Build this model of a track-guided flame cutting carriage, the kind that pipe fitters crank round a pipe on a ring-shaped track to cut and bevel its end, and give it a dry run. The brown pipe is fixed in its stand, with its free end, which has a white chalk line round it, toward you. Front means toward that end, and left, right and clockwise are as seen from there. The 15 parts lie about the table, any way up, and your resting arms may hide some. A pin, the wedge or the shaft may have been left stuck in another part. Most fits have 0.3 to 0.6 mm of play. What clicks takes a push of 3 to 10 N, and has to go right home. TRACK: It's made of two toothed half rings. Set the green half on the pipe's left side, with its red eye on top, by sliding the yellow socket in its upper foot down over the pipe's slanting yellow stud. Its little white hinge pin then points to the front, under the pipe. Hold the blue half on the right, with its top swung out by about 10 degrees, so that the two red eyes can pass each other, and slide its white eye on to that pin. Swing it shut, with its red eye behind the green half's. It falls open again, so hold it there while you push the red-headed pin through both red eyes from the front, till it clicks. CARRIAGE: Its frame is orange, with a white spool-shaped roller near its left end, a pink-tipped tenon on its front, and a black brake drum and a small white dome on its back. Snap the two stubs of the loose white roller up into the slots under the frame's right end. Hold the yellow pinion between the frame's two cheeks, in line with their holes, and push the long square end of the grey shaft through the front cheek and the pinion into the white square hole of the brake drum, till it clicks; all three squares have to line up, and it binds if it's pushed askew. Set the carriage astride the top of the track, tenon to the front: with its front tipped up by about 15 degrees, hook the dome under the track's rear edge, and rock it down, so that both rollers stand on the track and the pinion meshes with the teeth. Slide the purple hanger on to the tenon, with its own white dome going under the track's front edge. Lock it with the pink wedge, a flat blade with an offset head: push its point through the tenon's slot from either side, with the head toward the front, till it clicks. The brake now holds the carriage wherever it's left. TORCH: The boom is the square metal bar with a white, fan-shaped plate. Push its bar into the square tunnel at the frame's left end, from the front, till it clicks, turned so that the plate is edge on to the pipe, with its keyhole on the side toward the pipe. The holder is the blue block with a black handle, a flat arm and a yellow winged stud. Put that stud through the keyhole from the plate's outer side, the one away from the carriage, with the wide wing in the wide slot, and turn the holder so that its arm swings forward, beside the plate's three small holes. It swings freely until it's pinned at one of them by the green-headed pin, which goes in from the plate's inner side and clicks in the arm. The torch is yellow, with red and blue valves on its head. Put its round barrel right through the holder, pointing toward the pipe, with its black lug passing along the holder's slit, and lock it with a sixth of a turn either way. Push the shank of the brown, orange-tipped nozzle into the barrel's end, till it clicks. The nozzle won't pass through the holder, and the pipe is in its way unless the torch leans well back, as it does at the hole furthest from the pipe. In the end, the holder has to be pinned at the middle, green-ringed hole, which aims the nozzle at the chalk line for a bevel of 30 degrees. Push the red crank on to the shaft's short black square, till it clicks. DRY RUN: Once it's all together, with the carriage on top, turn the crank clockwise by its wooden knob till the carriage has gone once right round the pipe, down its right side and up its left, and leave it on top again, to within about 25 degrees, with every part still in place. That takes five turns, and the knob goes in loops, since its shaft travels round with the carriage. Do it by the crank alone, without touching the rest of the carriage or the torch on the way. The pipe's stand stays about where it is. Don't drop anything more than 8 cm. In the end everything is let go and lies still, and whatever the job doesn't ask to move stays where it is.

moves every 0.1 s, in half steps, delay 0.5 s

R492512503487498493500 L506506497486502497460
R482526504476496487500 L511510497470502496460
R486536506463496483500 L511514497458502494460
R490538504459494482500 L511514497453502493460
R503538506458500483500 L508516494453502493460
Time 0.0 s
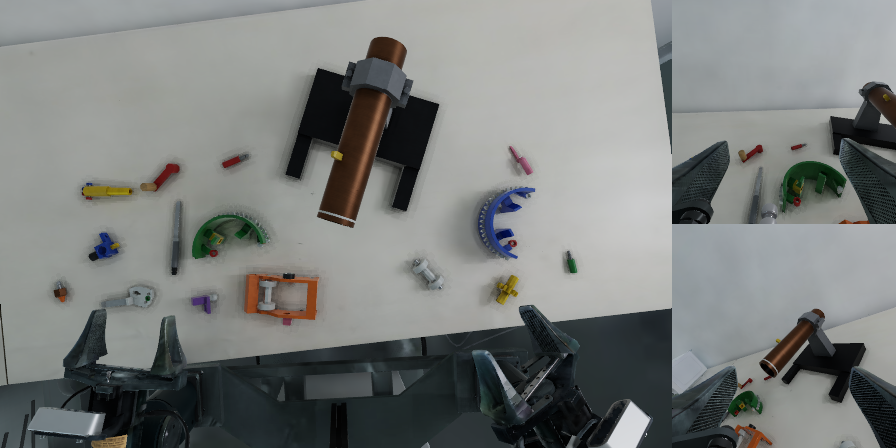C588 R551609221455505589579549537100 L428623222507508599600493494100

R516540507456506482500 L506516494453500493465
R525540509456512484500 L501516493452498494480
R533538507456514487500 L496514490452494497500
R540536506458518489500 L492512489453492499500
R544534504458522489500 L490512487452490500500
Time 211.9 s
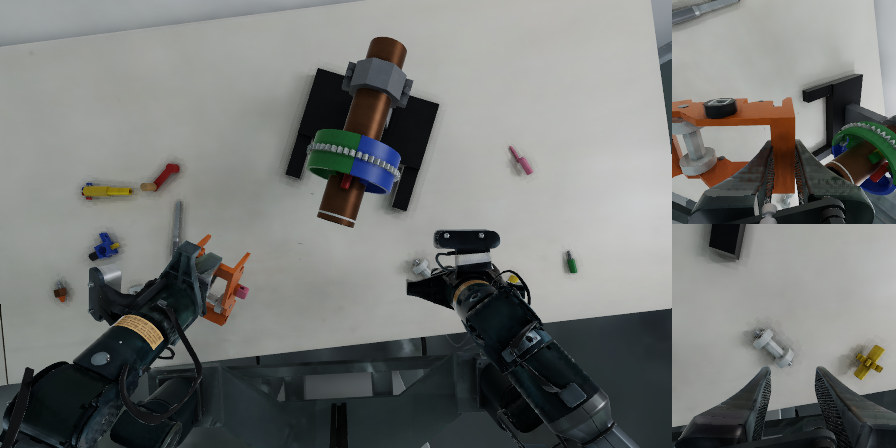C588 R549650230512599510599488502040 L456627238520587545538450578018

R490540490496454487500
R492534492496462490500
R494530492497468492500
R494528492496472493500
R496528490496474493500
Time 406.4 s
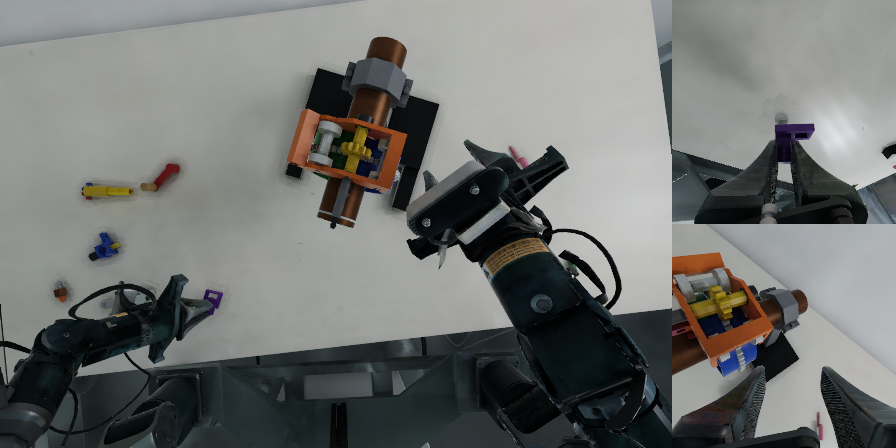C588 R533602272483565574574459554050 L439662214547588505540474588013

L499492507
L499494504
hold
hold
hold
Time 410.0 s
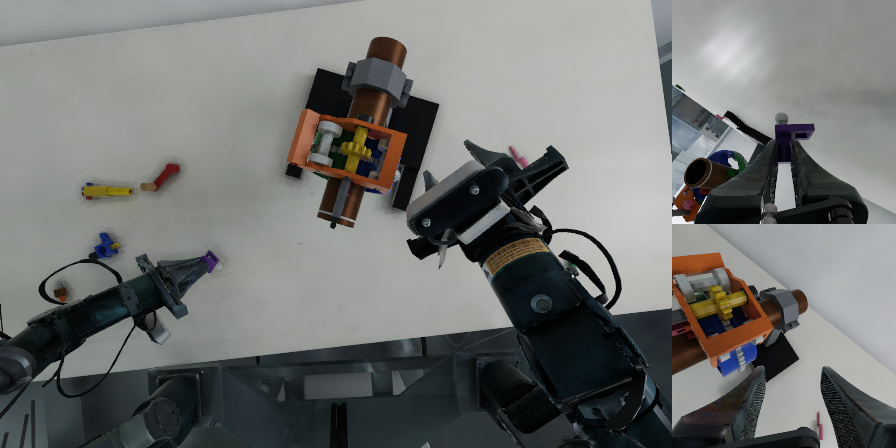C588 R533602272483565574574459554050 L438661236572560535432553550014

L504516490
L506518492
L506518492
L506514489
L506510489
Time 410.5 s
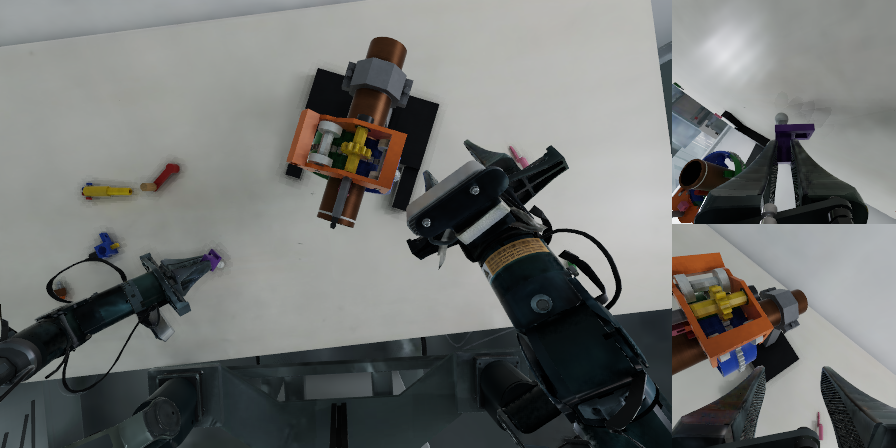C588 R533602272483565574574459554050 L438664237573559536432554549014

L506508489
L506508489
L506508489
L506506492
L503504494
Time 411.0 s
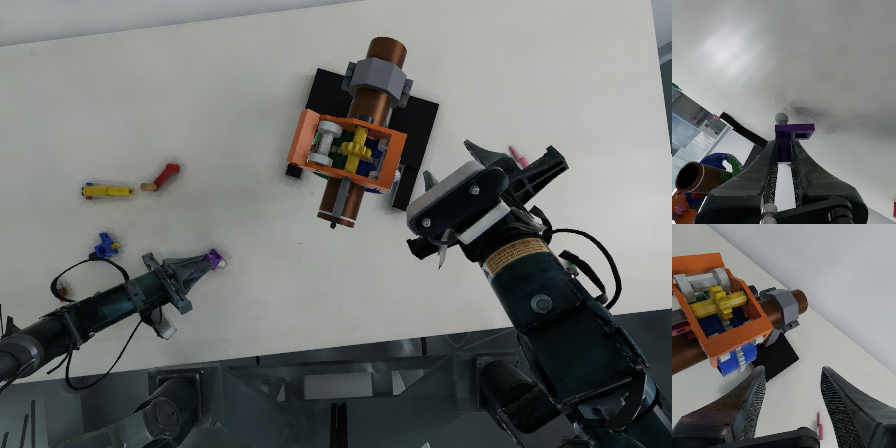C588 R533602272483565574574459554050 L438666237573559536432554549014

L503502497
hold
hold
hold
L500500500500500500517
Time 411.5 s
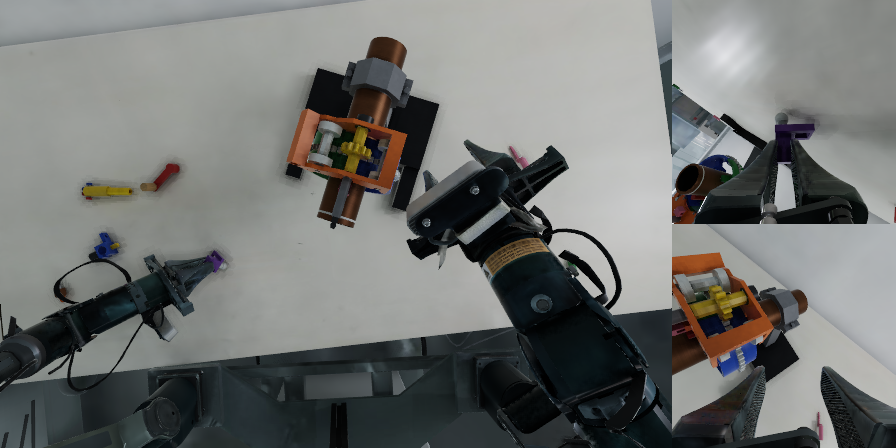C588 R533602272483565574574459554050 L438667236573559535432555548014

L500500500500500500517
L500500500500500500512
hold
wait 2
L492494494
L483488491
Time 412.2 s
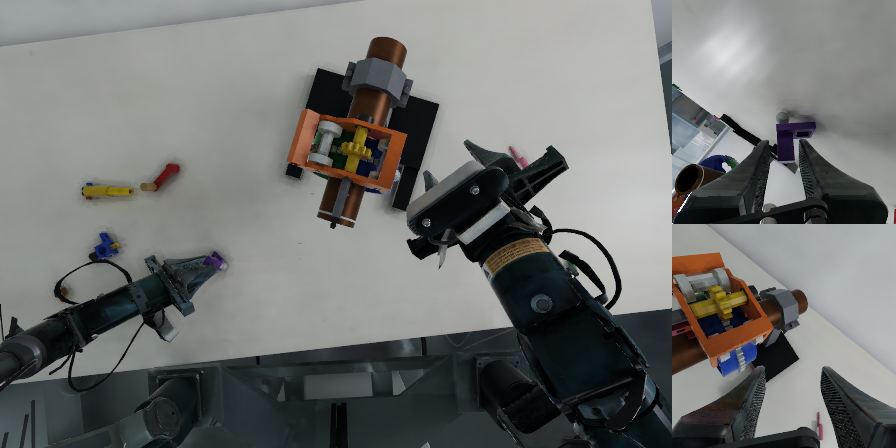C588 R533602272483565574574459554050 L439667236573559535432555548028

L476482487
L476476484
L477472486
L477472486
L484464493494516503511
L490454501487528507511
L499462510476530513505
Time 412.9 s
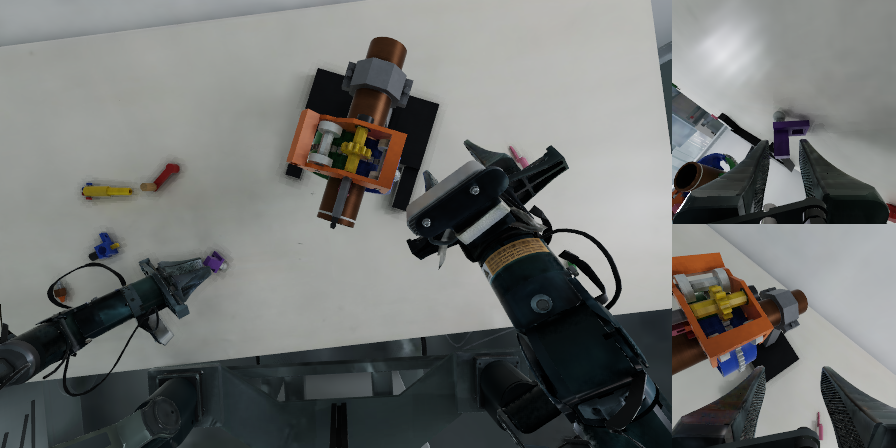C588 R533602272483565574574459554050 L436666234572559536431556546029

L506474511470530516500
L507488513470522518500
L506492514475518520500
L503494514477514520500
L500494511486510514500
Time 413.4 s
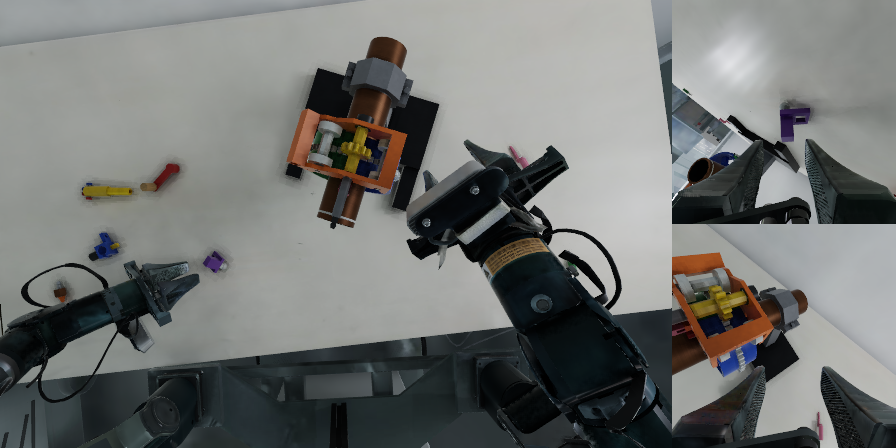C588 R533602272483565574574459554050 L432661233573562527434556549039

L493496510483510517500
L490498510477512520500
L492498508480512517500
L493498504487506510500
L496496501494504506500
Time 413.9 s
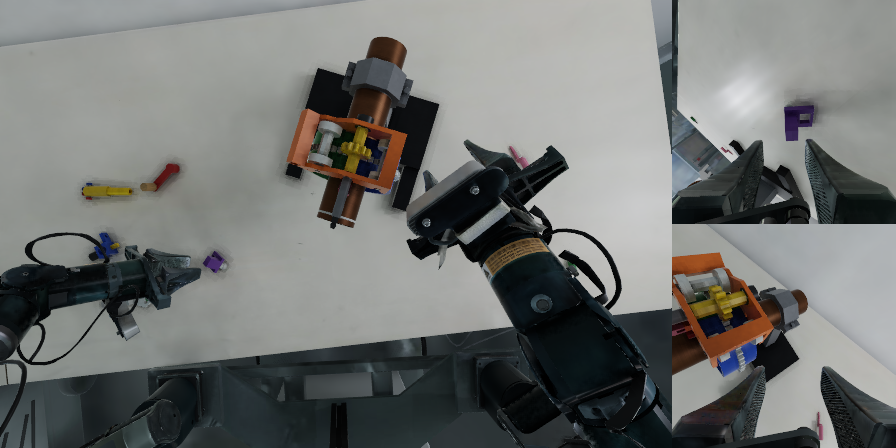C588 R533602272483565574574459554050 L434660235568573504434558548039

L496496501
L497496503
L497496503
L499496501
hold
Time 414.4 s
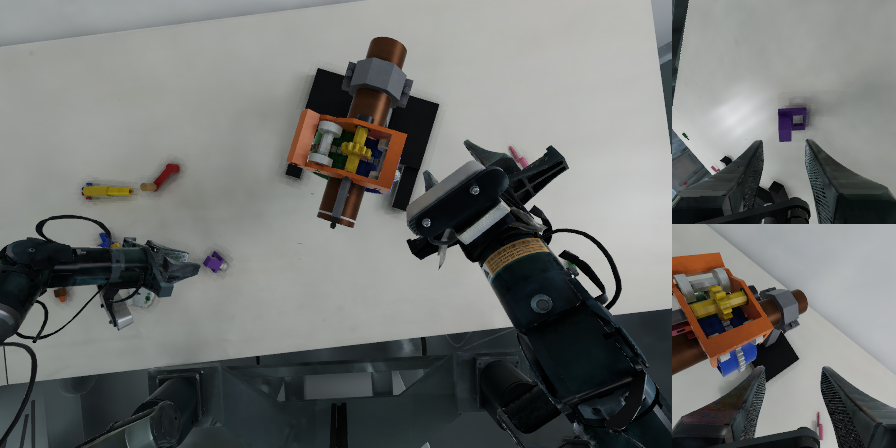C588 R533602272483565574574459554050 L433660237561579493432557546039

hold
hold
hold
L504506501497498497500
L508514503496496496500
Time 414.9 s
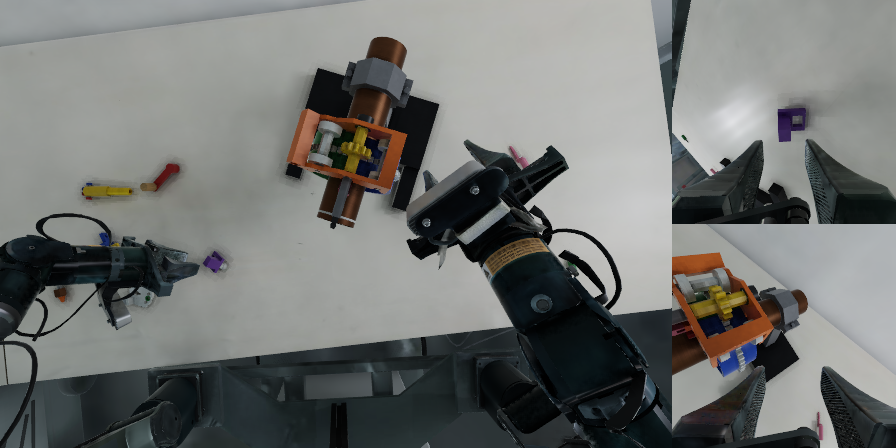C588 R533602272483565574574459554050 L433660237560580491431556546039

L514520503496496496500
L516520504
L513516504
L511516503
L513518499
L514520497
L511516497
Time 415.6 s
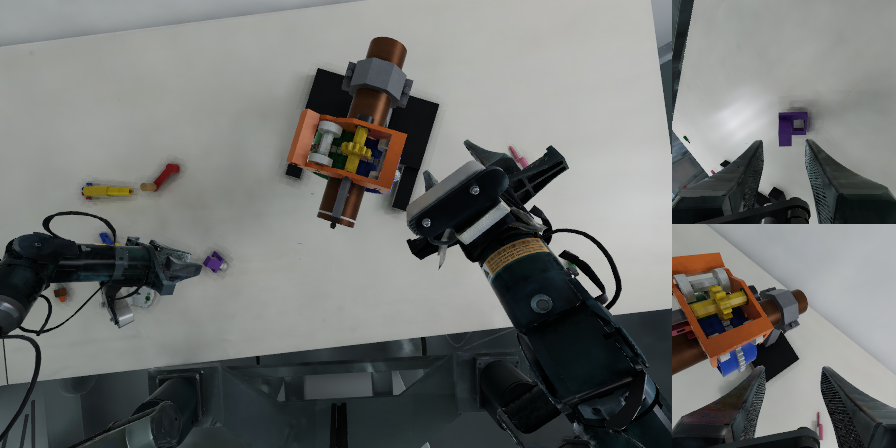C588 R533602272483565574574459554050 L434661236561579489432558545039

L508514497
L507512499
L508512497
L508512497
L506510497
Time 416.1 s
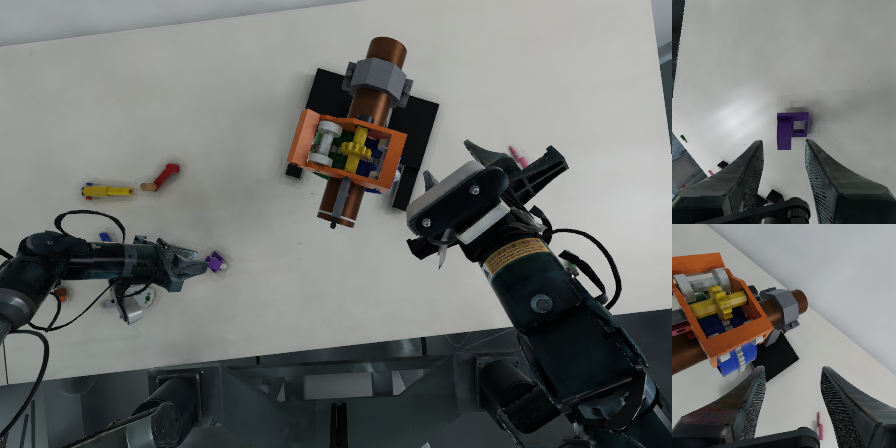C588 R533602272483565574574459554050 L436663237561579490432558544039

L506510497
L503508497
L504508496
L503506497500498500461
L503506497500498500461
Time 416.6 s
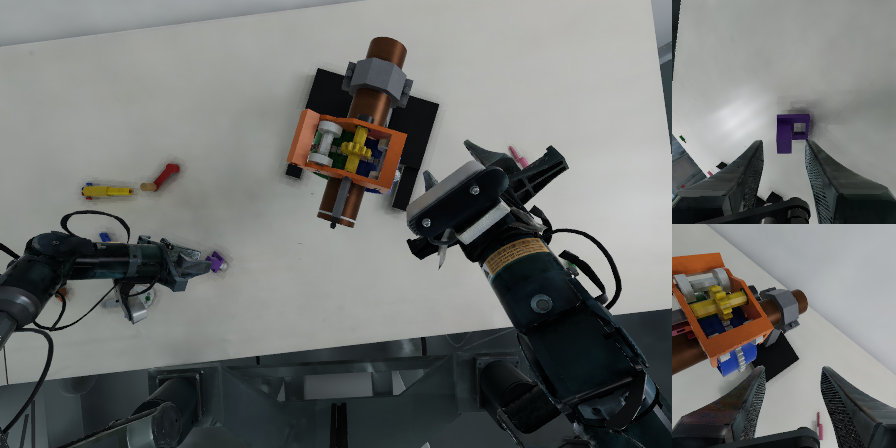C588 R533602272483565574574459554050 L437665237561579490432558544039

L504506499501498499477
L503504500
hold
hold
hold
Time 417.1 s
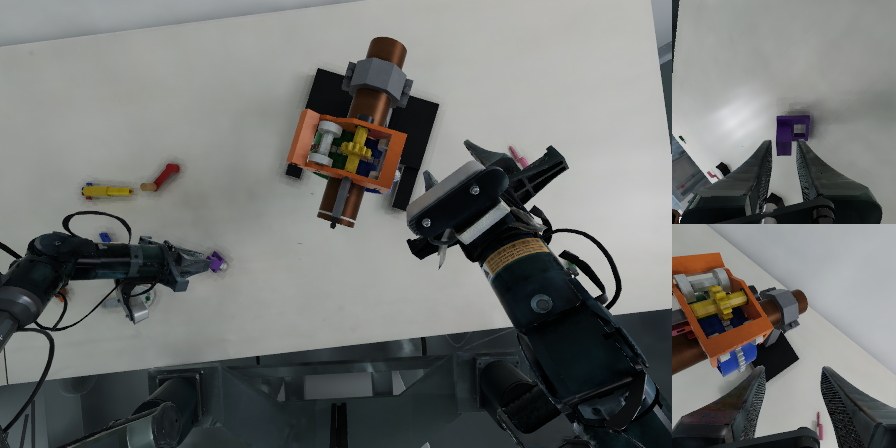C588 R533602272483565574574459554050 L437665237561579490432558544014

hold
hold
hold
hold
L499500499500500500540
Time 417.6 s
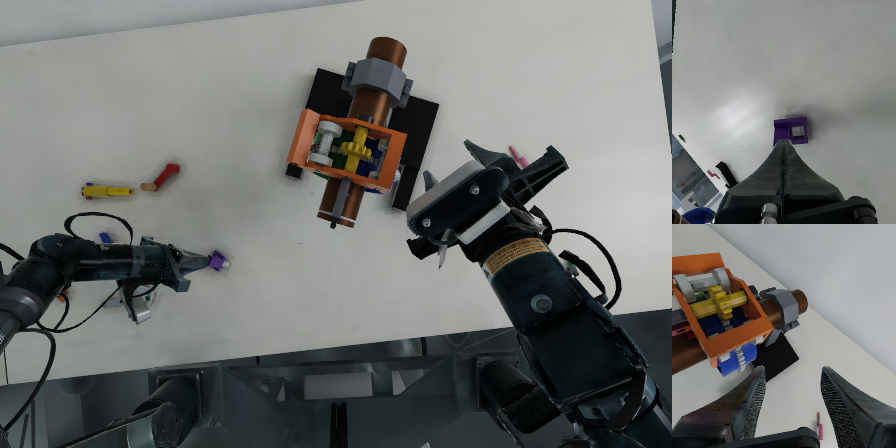C588 R533602272483565574574459554050 L438666237561578491432558544000

L499500499500500500540
L500500500500500500527
L500500500500500500508
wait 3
L493490501
L486480503
L480472503
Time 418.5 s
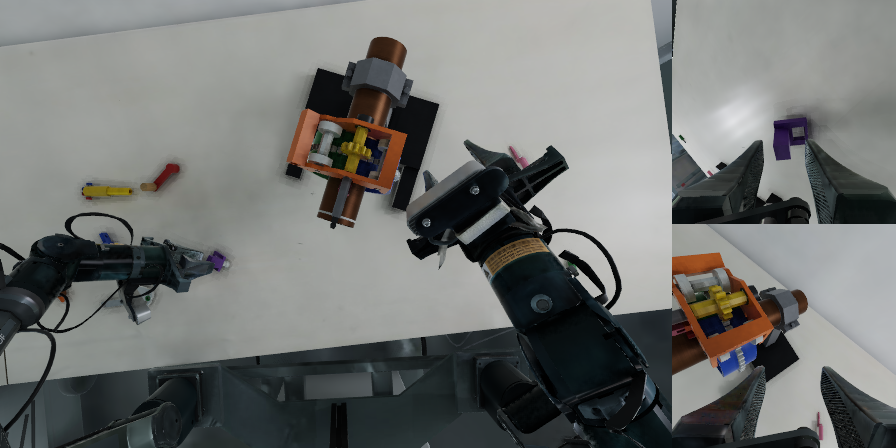C588 R533602272483565574574459554050 L438666237561578491432559544039

L476464504
L475462506
L473462504
L480476503
L489490503
L494496503
L494496503
L496496501
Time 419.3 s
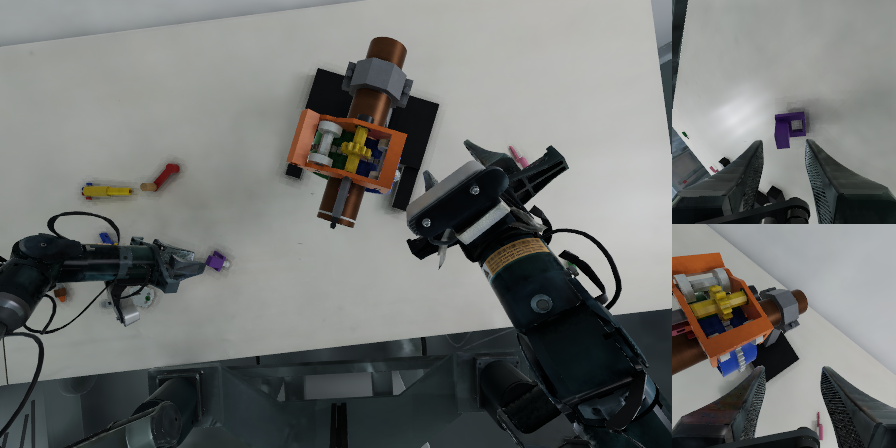C588 R533602272483565574574459554050 L434662237562578491432559543039

L494496503
L494496503
L494496503
L496496501
L497496500
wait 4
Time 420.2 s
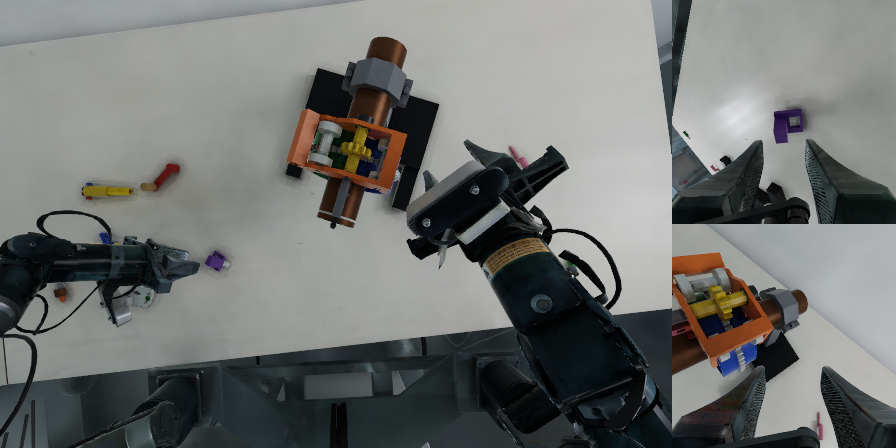C588 R533602272483565574574459554050 L433661237562578491432559544039

L501494499500484503500
L503488500500468503500
L511502497499472501500
L518518499499482499500
L516520501500490500500
L516522501
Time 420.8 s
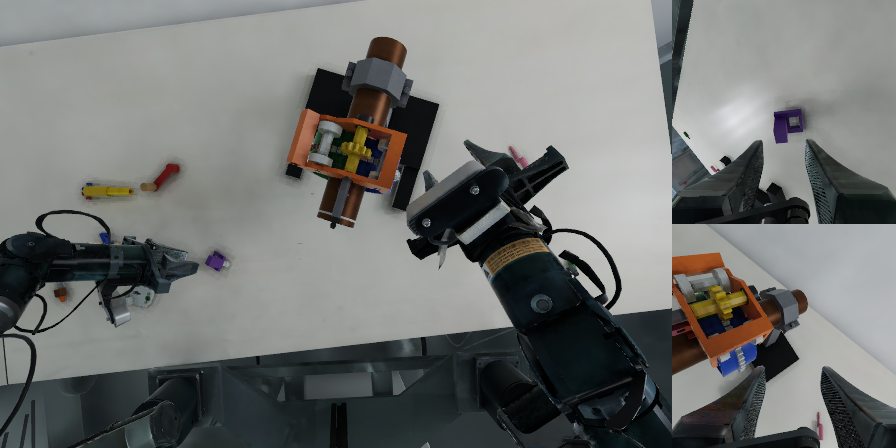C588 R533602272483565574574459554050 L432660237561578491432559543039

L520524500
L518522499
L517522497
L517522497
L517522497
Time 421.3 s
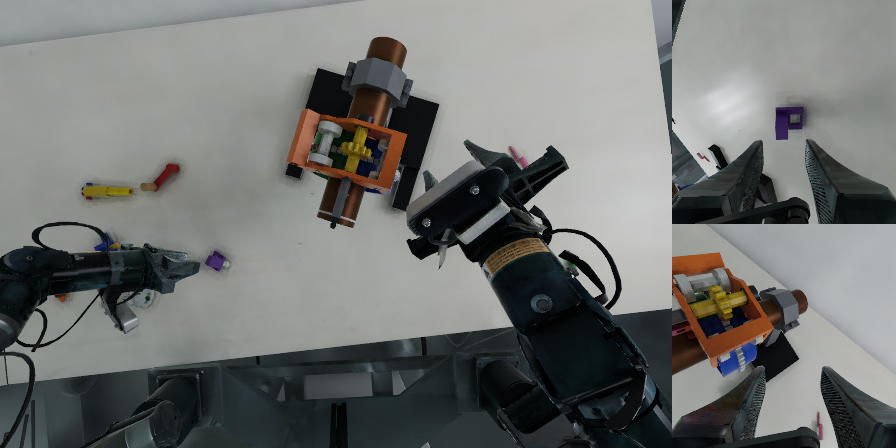C588 R533602272483565574574459554050 L433660237561579499426557534039

L514520497
L513518496
L511516494
L511516494
L511516494
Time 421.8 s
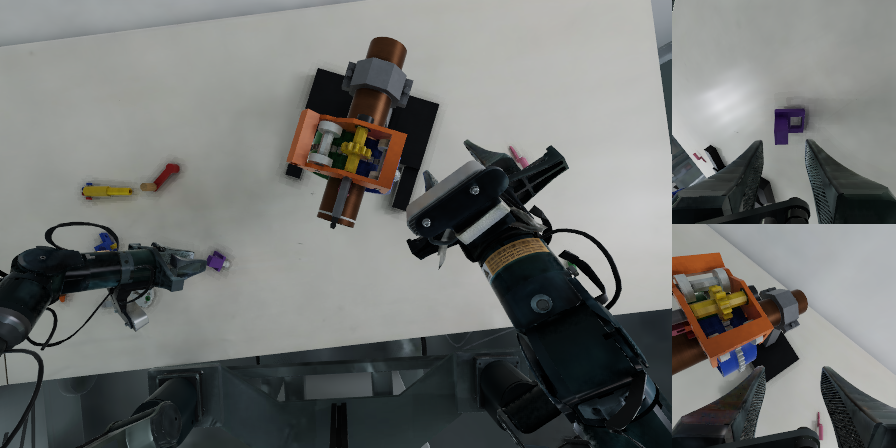C588 R533602272483565574574459554050 L435663238561580499425557534039

L510514496
L510512496
L508510494
L508510494
L508510494499500499461
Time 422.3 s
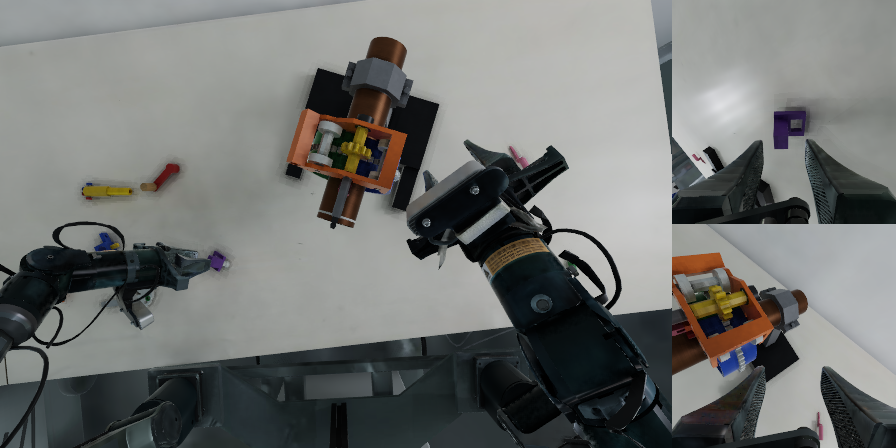C588 R533602272483565574574459554050 L436664238561580500425557534039

L506508497499500499461
L503504497499500499477
L501502499
hold
hold
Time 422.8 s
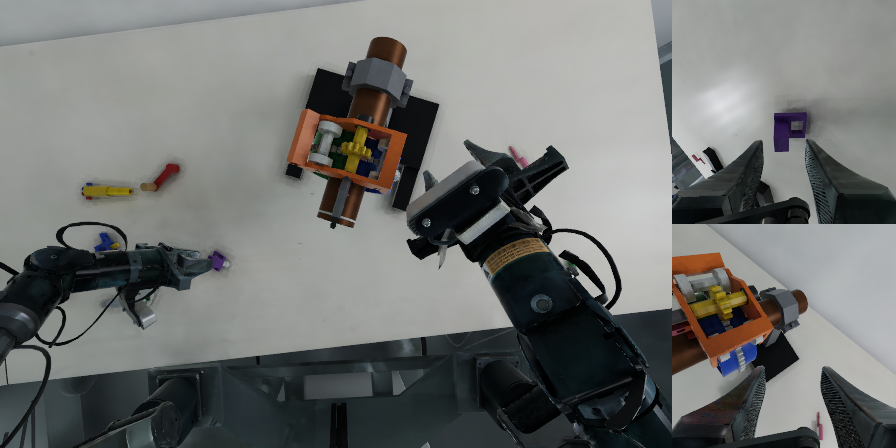C588 R533602272483565574574459554050 L437665238561579500425557534039

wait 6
L500500500500500500540
L500500500500500500540
L500500500500500500528
L500500500500500500508
hold
hold
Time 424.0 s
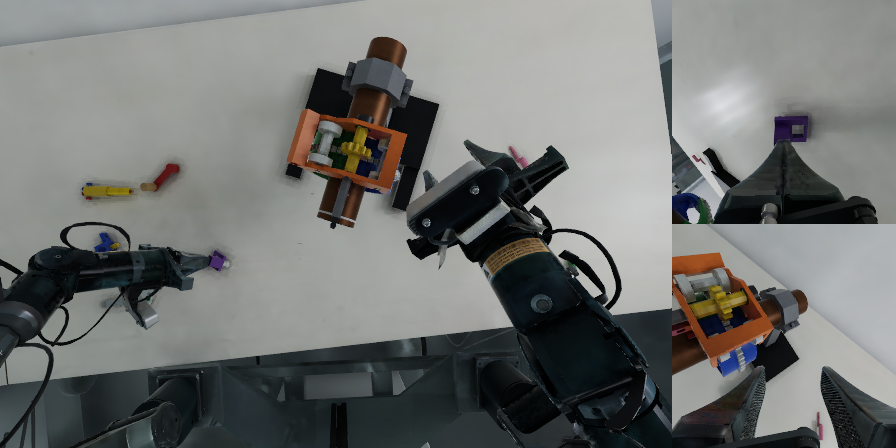C588 R533602272483565574574459554050 L438666237561579499426558533006

hold
L492490500
L486480500
L480472500
L475466503
L470464504
L470462504
L479476501
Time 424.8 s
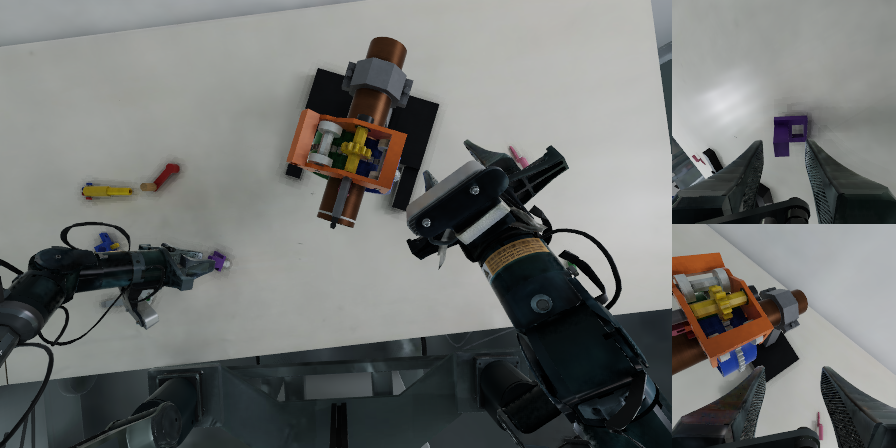C588 R533602272483565574574459554050 L438666237561579499426558533039

L486492503
L492498503
L492496503
L492496503
L490496504
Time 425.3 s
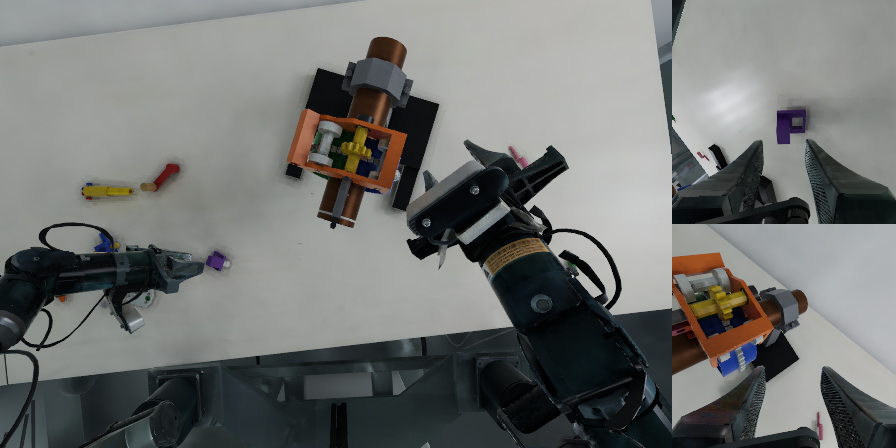C588 R533602272483565574574459554050 L434661237562578498426559533039

L492496503
L492496503
L493496504
L494496503
L497498503
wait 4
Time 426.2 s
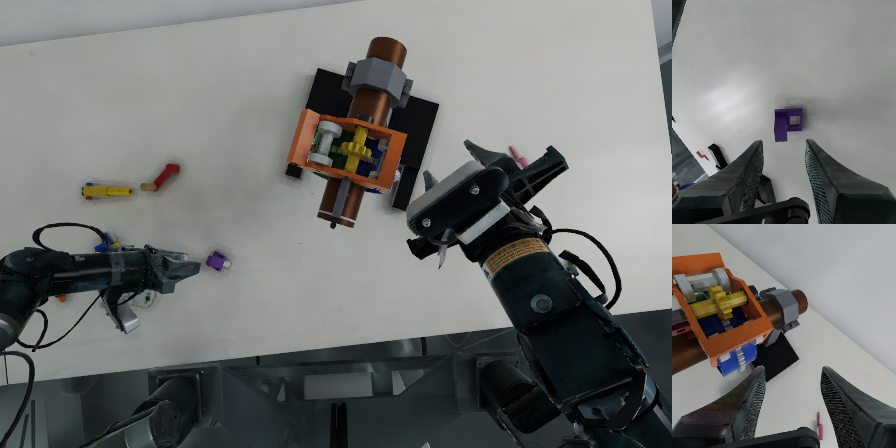C588 R533602272483565574574459554050 L433660237562579499426558533039

L510504499500496500500
L518510496501490499500
L523516497501492499500
L523520500501494499500
L517516503
L514518500
L516520499
L517522497
L514518497
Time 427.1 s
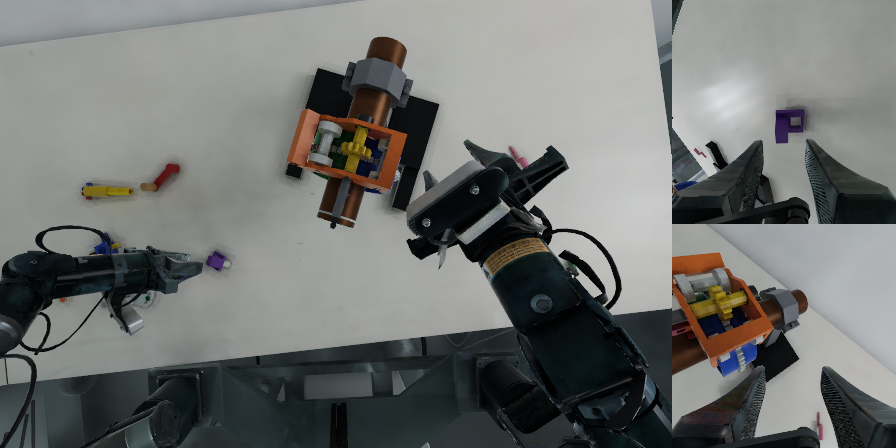C588 R533602272483565574574459554050 L434661237562579501425559531039

L513516496
L511514494
L510516496
L510516496
L510514496
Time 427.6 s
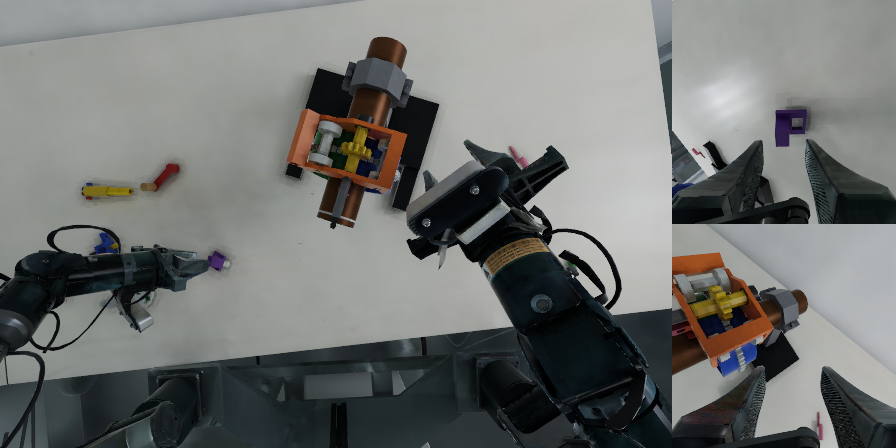C588 R533602272483565574574459554050 L436663238562579502425558531039

L508510494
L507508496
L507508496
L507508496499500501461
L504508496499500501461
